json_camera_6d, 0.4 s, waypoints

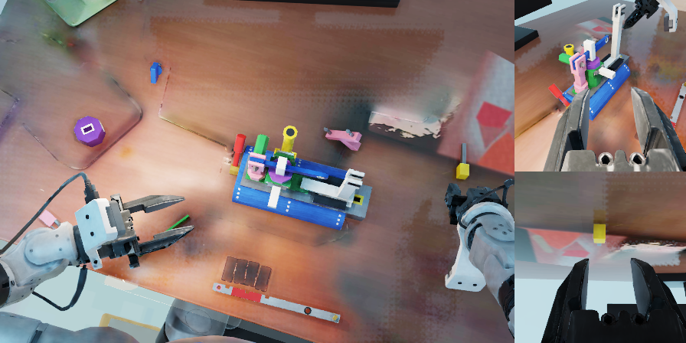R 298 26 915, 8 -39 92, -99 -13 3, 36. L -98 56 815, 94 -27 22, 33 91 -27, 36. Camera 961, 0 -23 -97
{"right": {"position": [0.298, 0.026, 0.915], "rotation": [-0.109, 0.910, 0.400, -0.991, -0.132, 0.031], "gripper": 0.036}, "left": {"position": [-0.098, 0.056, 0.815], "rotation": [0.130, -0.326, -0.936, 0.326, 0.906, -0.270], "gripper": 0.036}}

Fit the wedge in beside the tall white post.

{"right": {"position": [0.310, 0.020, 0.930], "rotation": [-0.109, 0.910, 0.401, -0.991, -0.131, 0.030], "gripper": 0.038}, "left": {"position": [-0.098, 0.056, 0.815], "rotation": [0.130, -0.326, -0.936, 0.326, 0.906, -0.270], "gripper": 0.036}}
